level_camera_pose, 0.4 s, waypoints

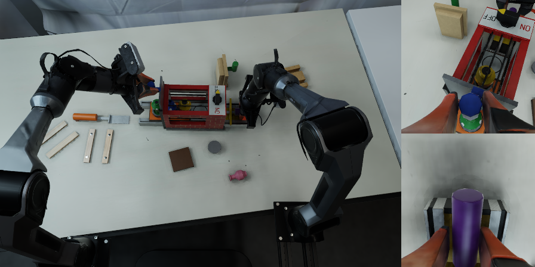R 155 822 363, -11 99 1, -2 1 -100, 22. L -115 674 365, 66 70 27, 38 0 -93, 19. Camera 869, 2 94 33, 100 -2 0
R539706341489599501498501400022 L471668341566570527538500407019

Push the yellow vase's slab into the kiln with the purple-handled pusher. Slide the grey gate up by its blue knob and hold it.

R539706341489599501498501400010 L471673342566570527538500407006
